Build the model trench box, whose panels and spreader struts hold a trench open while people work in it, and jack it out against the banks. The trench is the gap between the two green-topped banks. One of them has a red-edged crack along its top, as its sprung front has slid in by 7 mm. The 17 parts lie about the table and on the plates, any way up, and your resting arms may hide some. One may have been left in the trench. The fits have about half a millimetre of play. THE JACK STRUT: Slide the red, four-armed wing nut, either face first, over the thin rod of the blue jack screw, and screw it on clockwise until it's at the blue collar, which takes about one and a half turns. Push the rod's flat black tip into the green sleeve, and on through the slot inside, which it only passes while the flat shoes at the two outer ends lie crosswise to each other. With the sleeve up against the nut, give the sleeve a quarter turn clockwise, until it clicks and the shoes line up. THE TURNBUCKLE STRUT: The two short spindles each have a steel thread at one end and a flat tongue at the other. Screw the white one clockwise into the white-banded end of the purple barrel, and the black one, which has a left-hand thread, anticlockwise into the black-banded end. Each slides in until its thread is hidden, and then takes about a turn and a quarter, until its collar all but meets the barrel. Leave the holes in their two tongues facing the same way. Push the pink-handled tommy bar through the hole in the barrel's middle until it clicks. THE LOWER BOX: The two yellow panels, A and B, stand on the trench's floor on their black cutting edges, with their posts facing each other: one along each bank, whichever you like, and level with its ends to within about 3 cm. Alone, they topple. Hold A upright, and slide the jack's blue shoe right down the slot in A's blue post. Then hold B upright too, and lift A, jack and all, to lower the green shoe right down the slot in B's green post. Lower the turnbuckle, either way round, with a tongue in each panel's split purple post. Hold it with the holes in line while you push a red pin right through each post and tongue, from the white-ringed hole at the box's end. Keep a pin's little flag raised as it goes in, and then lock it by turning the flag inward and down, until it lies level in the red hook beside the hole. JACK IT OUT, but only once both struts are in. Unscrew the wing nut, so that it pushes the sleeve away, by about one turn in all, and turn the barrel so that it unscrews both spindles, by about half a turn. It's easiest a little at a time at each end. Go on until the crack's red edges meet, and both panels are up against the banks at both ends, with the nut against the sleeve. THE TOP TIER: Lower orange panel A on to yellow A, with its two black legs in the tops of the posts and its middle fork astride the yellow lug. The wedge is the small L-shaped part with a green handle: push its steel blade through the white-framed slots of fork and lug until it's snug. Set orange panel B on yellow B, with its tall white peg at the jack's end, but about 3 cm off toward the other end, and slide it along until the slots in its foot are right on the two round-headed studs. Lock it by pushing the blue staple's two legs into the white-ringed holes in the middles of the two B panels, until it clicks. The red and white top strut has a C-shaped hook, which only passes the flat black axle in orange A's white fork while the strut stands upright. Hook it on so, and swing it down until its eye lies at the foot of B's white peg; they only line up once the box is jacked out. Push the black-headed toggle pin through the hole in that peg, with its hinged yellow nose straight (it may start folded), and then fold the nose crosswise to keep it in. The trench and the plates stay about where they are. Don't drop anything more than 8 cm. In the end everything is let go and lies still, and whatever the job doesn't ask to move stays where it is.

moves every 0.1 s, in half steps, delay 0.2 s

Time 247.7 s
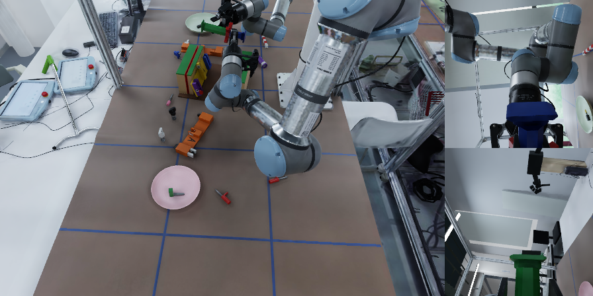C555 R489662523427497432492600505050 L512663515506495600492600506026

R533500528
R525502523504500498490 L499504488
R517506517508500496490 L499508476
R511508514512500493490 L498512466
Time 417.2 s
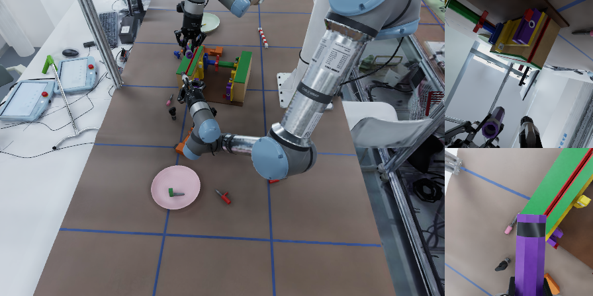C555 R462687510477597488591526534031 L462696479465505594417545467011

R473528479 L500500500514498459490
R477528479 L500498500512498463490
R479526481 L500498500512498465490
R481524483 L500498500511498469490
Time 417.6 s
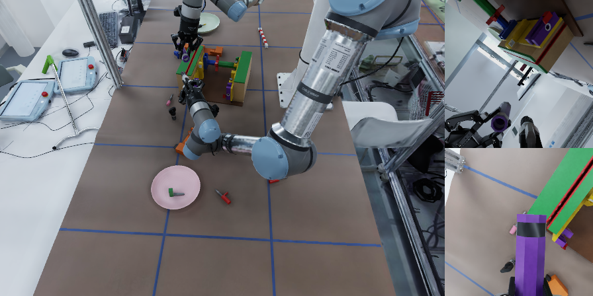C555 R458691508476596487590527533031 L462696479465505594427561470011

R485518487 L500498500509500478490
R489518486498500502490 L500498500509500478490
R491518488 L500498500509500476490
R491518488 L498498500509498474490
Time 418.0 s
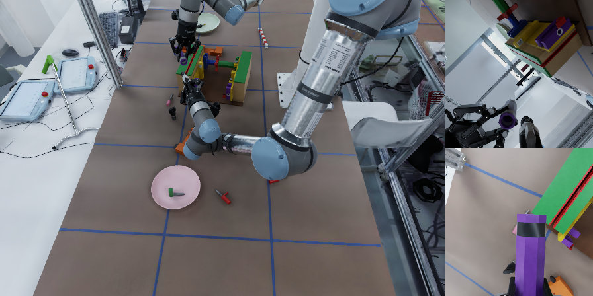C555 R456693506475596486590528533031 L462696479465505594436572472011

R492518490 L498498502511498473490
R494518490 L498498502509498474490
R494516492 L498496500509498476490
R494516492 L498496502509498478490
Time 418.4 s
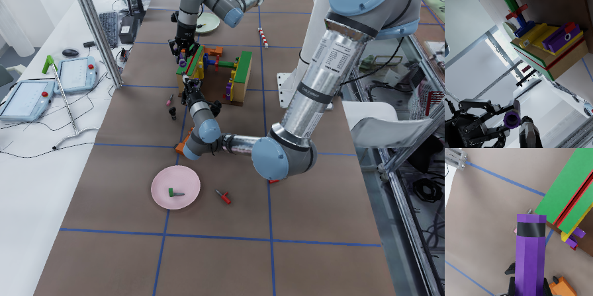C555 R454695505475596486590529533031 L462696479465505594444579475011

R496514492 L498498500507500480490
R496512492 L498498500507500484490
R496512492 L498498500505500484490
R498510494 L498498500505500486490
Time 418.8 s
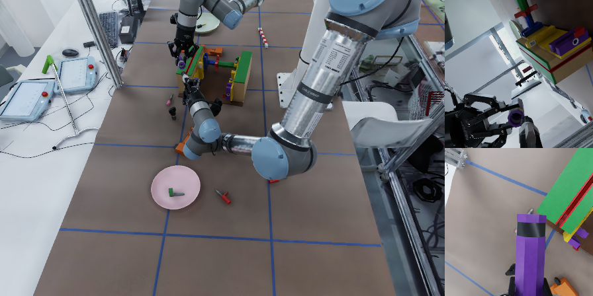C555 R453697505475596486590529533031 L462696479465505594452585478011

R498510494 L498496500505500488490
R498510494498500502490 L498496500505498488490
R498510494 L498496500505498488490
R498510494 L498496500503498488490
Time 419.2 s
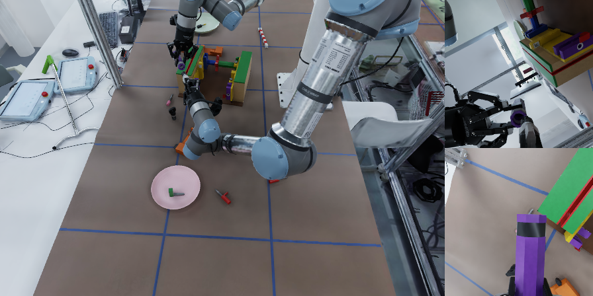C555 R453698504475596486590529533031 L462696479466505594458588480011

R498512496 L498498500503500488490
R498514498 L500498500503500488490
R498514498 L500498500504500490490
R498514498 L498498500506500490490
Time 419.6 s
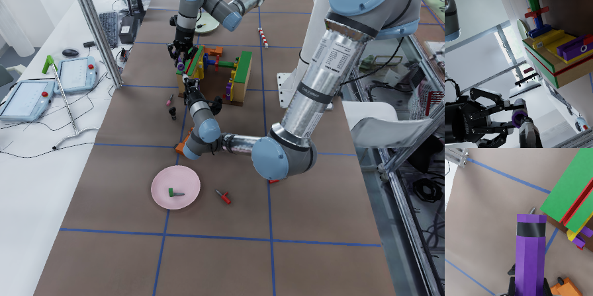C555 R452698503474595485590530532031 L462696479465505594463591481011

R498514498 L498498500506500490490
R498512498 L498498500504500492490
R500508498 L498496500518496453490
R500506498 L498496500532494414490
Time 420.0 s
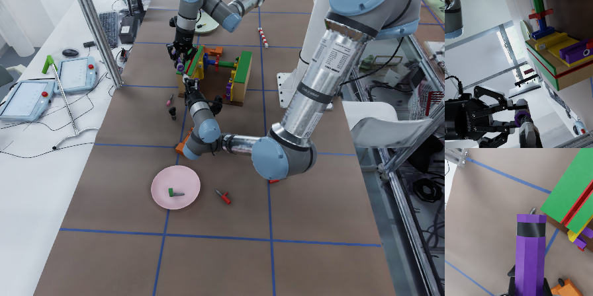C555 R452699503474595485590530532031 L462696479466505594466593483011

R502504496 L498496500544494378490
R502504496 L498498500553492353490
R502502496 L498498500559492339490
L498498500562492333490
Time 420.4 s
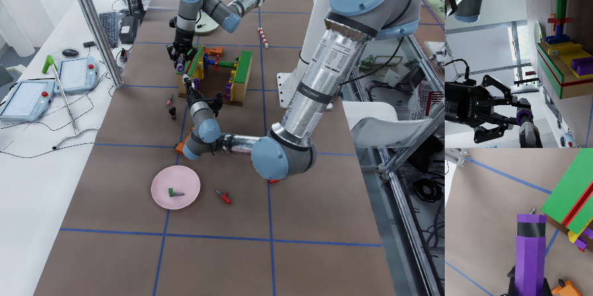C555 R452700503474595485590530532031 L462696479465505594496600493011

L498496500548494372490
L498496500534496410490
L498496500519498445490
L498496500511498471490
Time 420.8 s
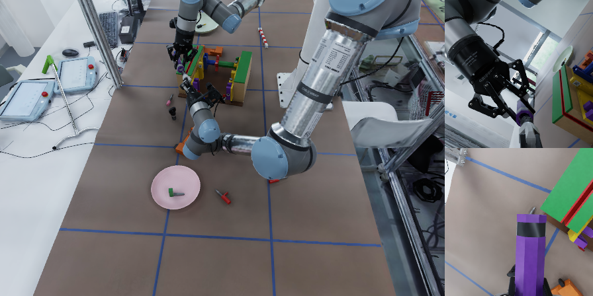C555 R452700503474595485590530532031 L462696479466505594555582516011

L498496500505500488490
L498496500
L498496500
L498496500
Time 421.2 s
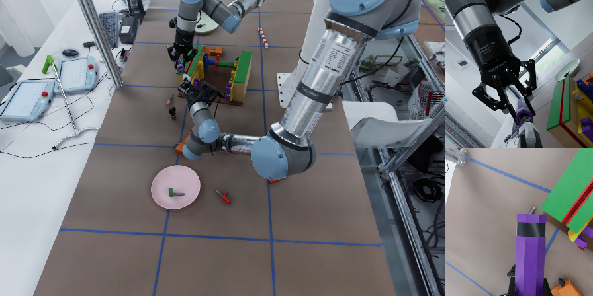C555 R452700503474595485590530532031 L462696479466505594568570521011

L498498498
hold
hold
hold
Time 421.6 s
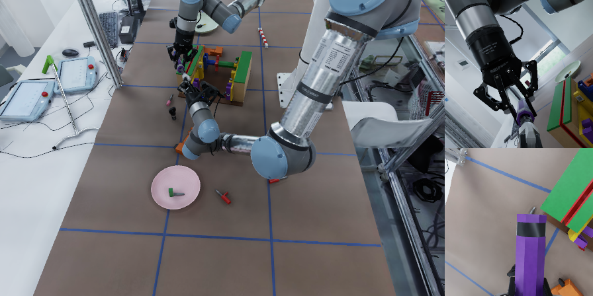C555 R452700503474595485590530532031 L462696479466505594569569521011

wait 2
L500500502496498498490
L498498504494496498490
L498496504492496496490
L498496504492496496490
L498494504490496496490
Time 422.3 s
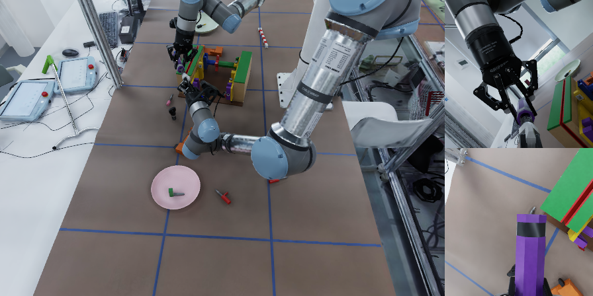C555 R452700503474595485590530532031 L462696480465506594568570521011

L498494502490494496490
L498496504492496496490
L498498504496496498490
L498498506
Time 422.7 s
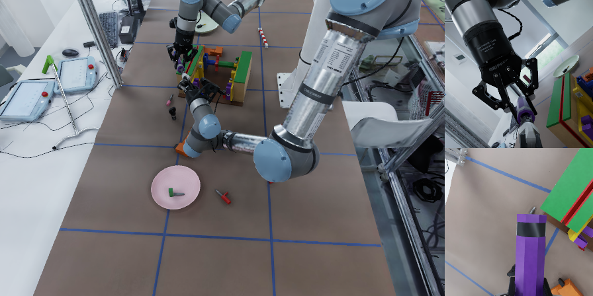C555 R452700503474595485590530532031 L462695480464510593569570519011

L498500506
L498500506
L498502508
L498502510
